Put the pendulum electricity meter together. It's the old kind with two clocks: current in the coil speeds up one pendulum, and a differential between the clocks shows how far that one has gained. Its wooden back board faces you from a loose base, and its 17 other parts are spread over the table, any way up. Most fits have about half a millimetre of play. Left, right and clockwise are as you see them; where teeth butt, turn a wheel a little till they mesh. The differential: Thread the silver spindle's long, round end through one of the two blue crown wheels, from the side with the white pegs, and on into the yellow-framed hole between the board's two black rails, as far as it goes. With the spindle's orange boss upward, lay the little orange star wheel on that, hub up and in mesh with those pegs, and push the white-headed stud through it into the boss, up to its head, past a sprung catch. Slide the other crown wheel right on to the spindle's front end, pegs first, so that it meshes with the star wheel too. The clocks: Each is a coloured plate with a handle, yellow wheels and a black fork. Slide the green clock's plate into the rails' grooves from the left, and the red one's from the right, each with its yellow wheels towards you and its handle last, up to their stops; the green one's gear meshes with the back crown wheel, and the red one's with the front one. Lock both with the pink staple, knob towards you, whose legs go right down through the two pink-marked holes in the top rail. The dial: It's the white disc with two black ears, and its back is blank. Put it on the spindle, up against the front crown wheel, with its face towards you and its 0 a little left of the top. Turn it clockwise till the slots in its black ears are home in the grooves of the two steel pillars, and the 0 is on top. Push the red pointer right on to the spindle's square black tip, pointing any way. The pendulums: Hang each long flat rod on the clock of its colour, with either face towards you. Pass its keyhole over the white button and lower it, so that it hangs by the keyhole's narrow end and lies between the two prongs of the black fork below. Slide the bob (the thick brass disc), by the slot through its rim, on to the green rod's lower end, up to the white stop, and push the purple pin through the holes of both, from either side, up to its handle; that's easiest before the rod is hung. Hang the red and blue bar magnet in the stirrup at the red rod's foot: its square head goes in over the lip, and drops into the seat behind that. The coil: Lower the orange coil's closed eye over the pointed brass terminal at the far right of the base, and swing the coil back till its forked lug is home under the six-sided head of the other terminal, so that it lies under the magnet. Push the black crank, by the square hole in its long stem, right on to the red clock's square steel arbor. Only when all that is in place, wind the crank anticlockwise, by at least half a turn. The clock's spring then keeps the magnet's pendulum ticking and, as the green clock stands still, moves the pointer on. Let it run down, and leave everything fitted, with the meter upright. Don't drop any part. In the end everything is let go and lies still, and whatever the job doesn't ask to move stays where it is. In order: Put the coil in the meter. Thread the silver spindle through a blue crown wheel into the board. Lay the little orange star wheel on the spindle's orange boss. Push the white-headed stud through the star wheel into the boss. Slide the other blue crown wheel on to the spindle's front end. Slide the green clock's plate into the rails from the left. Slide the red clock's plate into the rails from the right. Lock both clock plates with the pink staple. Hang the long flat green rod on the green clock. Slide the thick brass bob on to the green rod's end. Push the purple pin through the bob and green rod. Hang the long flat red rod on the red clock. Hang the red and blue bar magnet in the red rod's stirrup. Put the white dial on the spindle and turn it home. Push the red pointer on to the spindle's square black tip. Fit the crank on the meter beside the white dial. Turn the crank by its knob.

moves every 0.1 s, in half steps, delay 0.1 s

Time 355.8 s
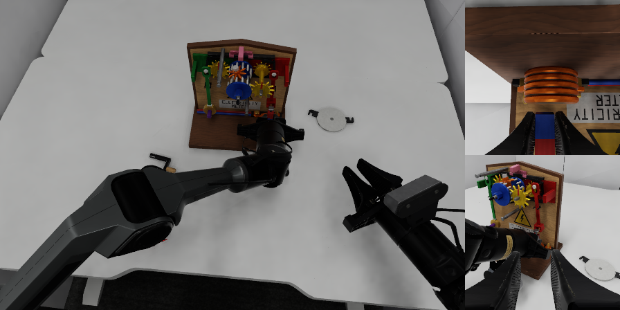C560 R549625309458518589591500542022 L523665363509552585401500511014

L498498504
L496498504
L496500504
L496500504
L497498506
L497498508
L497500512
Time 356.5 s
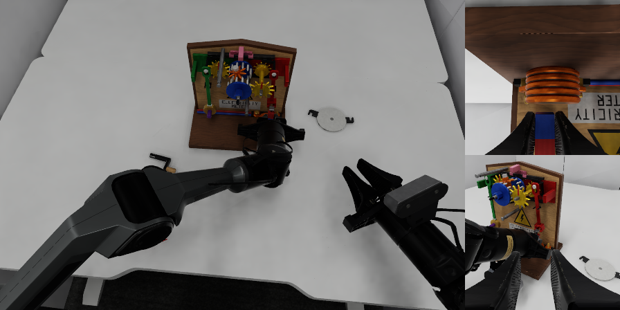C560 R549625309458518589591500542022 L523665363510552585401500511014

L496498515
L494498515
L490500515
L488500515
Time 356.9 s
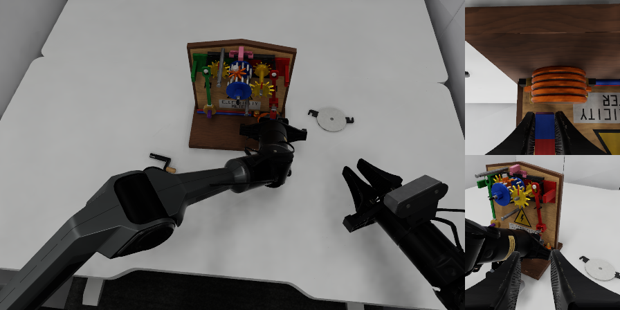C560 R549625309458518589591500542022 L524665363510552585401500512014

L488500515
L486500516
L486500516
L486500516
L486500516
L486500516
L486500516
L486500516
L486500516
L486500516
L491498507
L494498501500498500490
L497498494
L497498494
L495498492
L495498490
L491496489
L491496487498498500490
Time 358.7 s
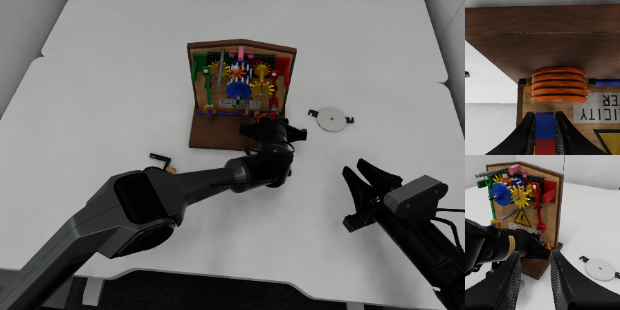C560 R549625309458518589591500542022 L524665363510552585401500512014

L492496485
L494496483498498500490
L498496482
L498496480500498498490
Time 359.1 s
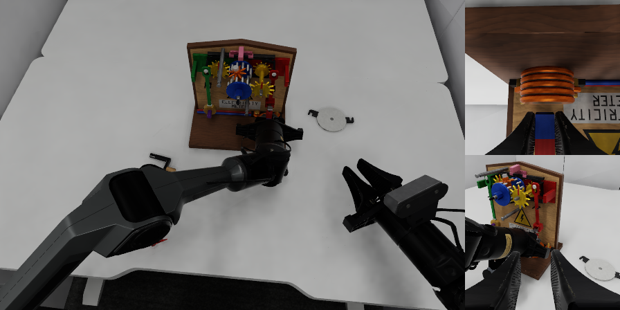C560 R549625309458518589591500542022 L522665363509553584401500511014

L502496480
L504496479
L508496479
L510496479
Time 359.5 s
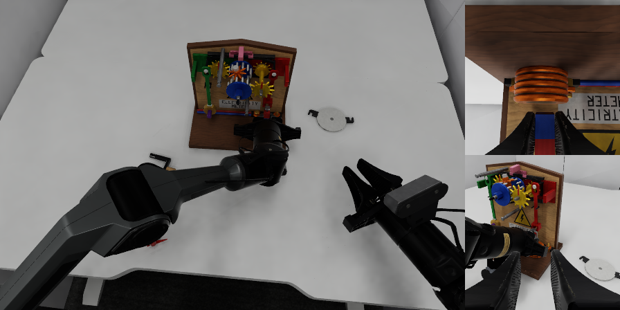C560 R549625309458518589591500542022 L521665363508553585400501509014

L510496479
L510496479
L508496483
L508498485
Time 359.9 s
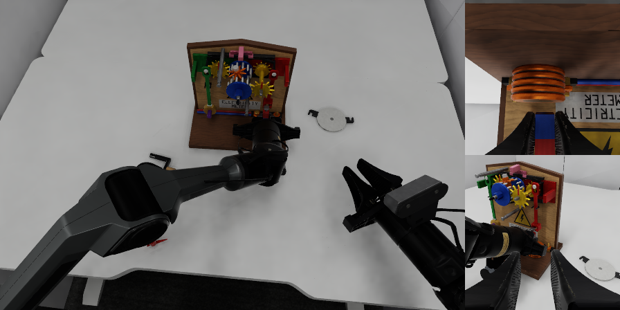C560 R549625309458518589591500542022 L520665363508553585400501508014

L511500487
L509500489
L506500495
hold
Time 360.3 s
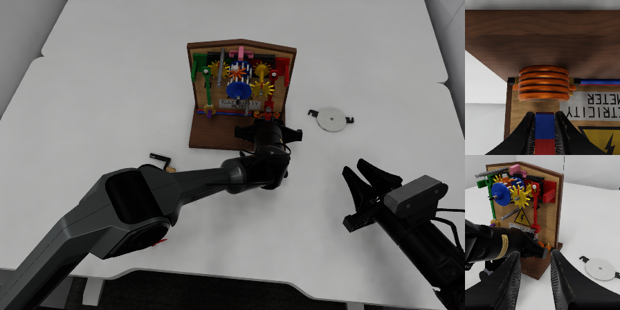C560 R549625309458518589591500542022 L521664361508553585400501509014

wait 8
L496502504500502502490
L493502509500506504490
L493502509500506504490
L497502506500506502490
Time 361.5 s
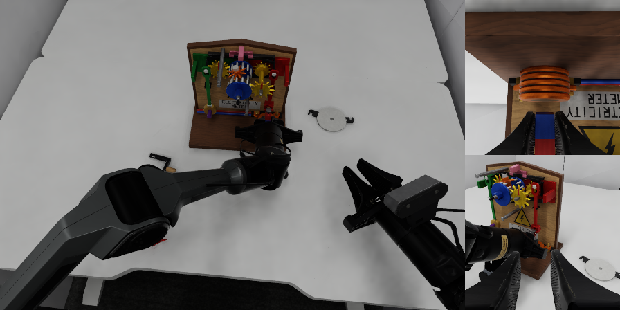C560 R549625309458518589591500542022 L521664361508553585400500510014

L500502504
hold
hold
hold
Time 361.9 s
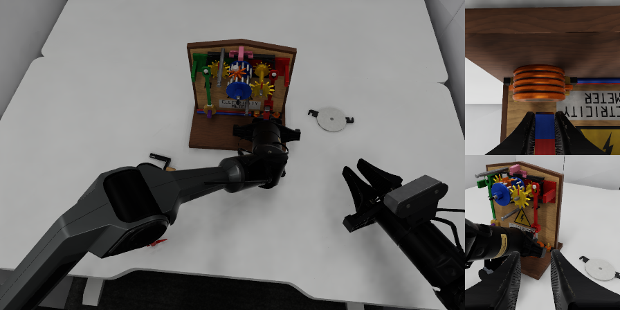C560 R549625309458518589591500542022 L520664362508552585401499510014

hold
hold
hold
hold
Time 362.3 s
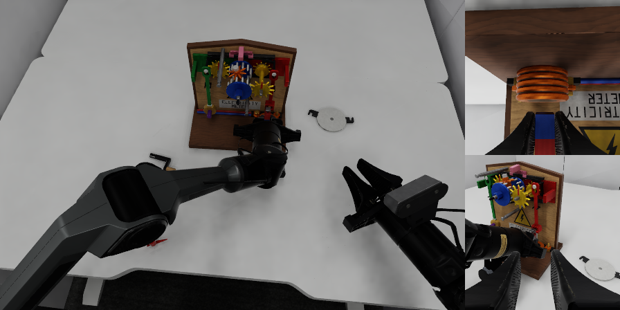C560 R549625309458518589591500542022 L521665362510552585401499512014

hold
hold
L502502500
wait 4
L502502502
L504502502
L504502502
hold
hold
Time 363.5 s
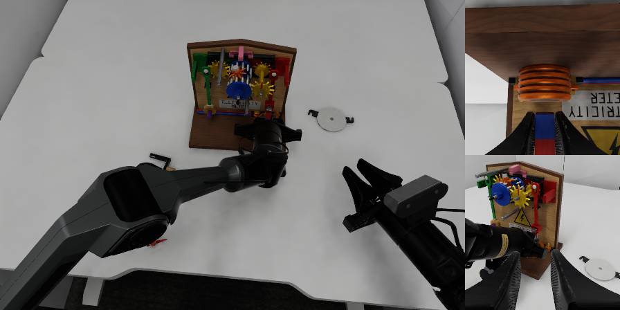C560 R549625309458518589591500542022 L521664362510552585401500512014

hold
hold
hold
hold
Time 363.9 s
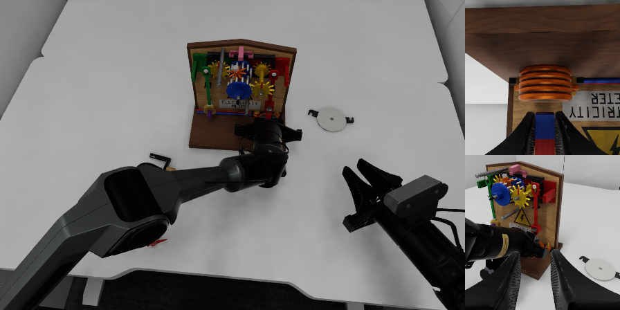C560 R549625309458518589591500542022 L522665362510552585401500512014

hold
L498502502
L498502504
L499502506
L500502504
hold
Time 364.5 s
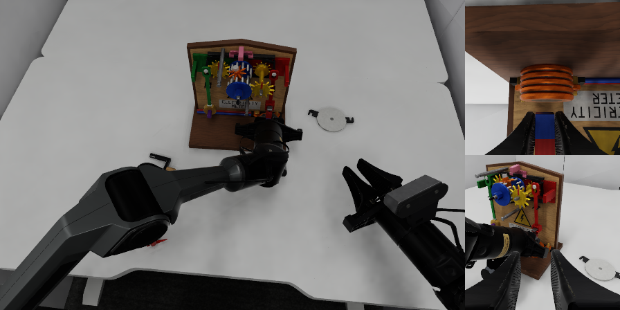C560 R549625309458518589591500542022 L522665362510552585401500512014

hold
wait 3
L500500496
L501500492500496498490
L501500490
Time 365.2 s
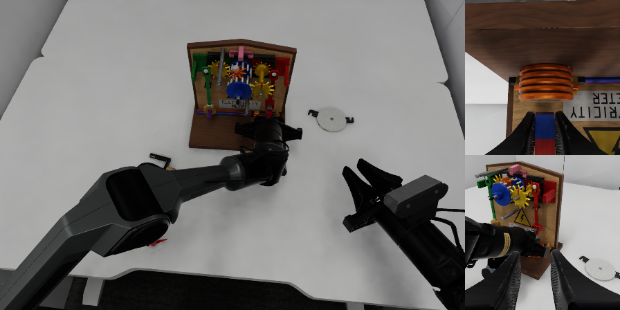C560 R549625309458518589591500542022 L522665363510552585401500512014

L501500488500494498490
L504500483
L506500481500494498490
L506500485
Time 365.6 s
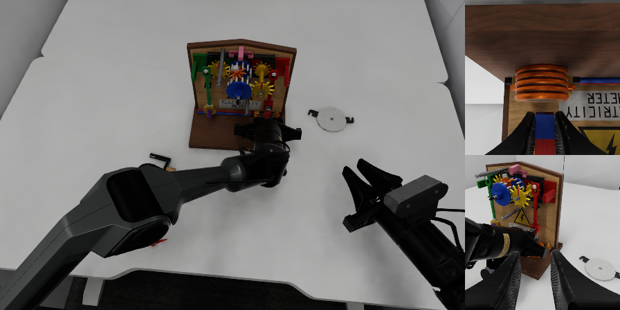C560 R549625309458518589591500542022 L521665362508552585400499509014

L505500487
L505500491
L505500493
L505500491
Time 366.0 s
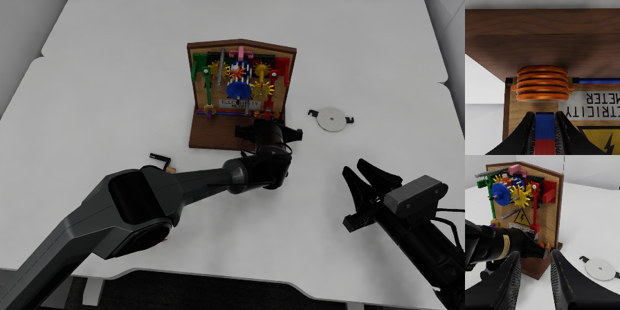C560 R549625309458518589591500542022 L521664361506552585400499508014

L505500491
L505500493
L504500496
hold
hold
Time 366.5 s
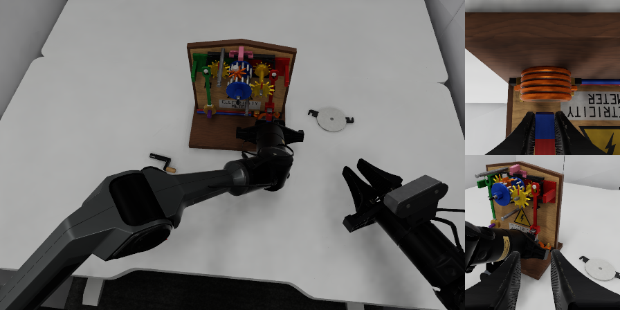C560 R549625309458518589591500542022 L522664361507552585400500508014

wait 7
L498500498492502501490
L496500496486504502490
L496500496488504501490
L498500502492504499490
L499500506
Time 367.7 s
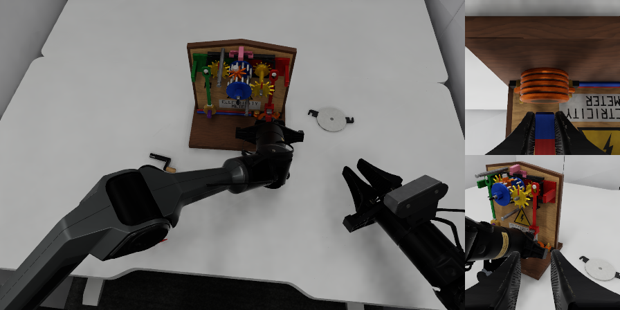C560 R549625309458518589591500542022 L521664359506556583400500508014

L499500506
L499500506
L498500504
hold
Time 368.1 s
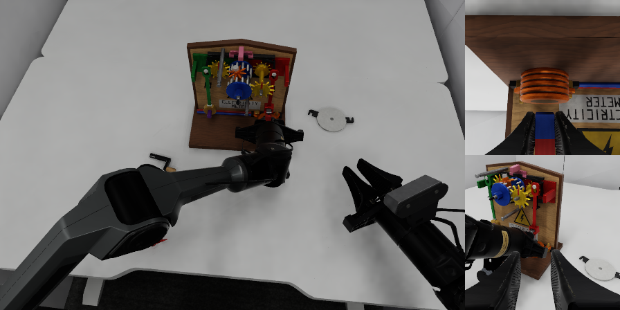C560 R549625309458518589591500542022 L521664359507557582400501508014

hold
hold
hold
hold
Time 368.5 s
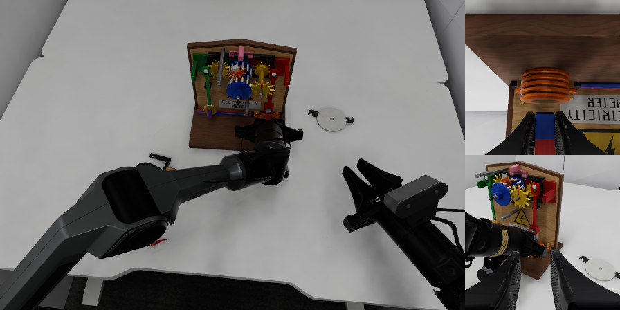C560 R549625309458518589591500542022 L521664360508557582400501509014

hold
hold
hold
L500502498
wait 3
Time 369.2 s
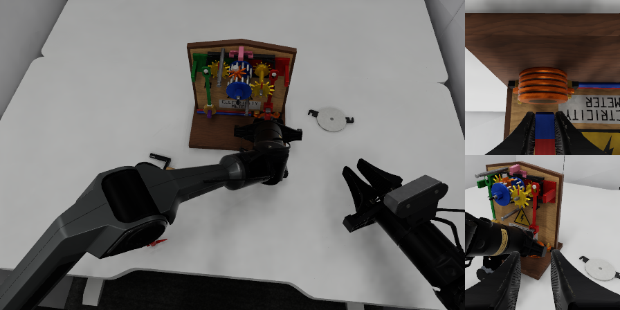C560 R549625309458518589591500542022 L521664360508557582400501509014

hold
hold
L500502500
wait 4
L500502502
L500502504
L501502506
L499504510
L499502508
L499502508
L499502506
L501502506
L501502506
L499502506
L498502504
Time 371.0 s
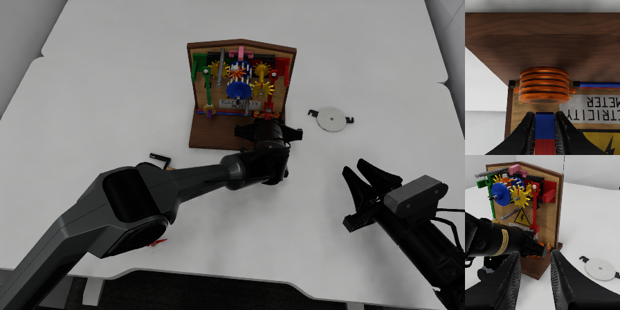C560 R549625309458518589591500542022 L521664360508557582400501509014

hold
hold
hold
hold
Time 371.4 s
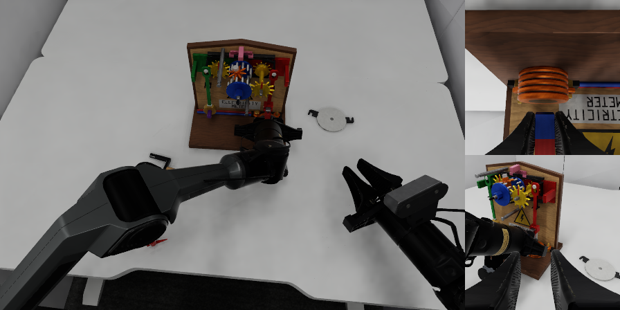C560 R549625309458518589591500542022 L521664361508557582400501509014

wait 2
L504502498502498502490
L506500495504496502490
L504500496
L499500494
L499500494
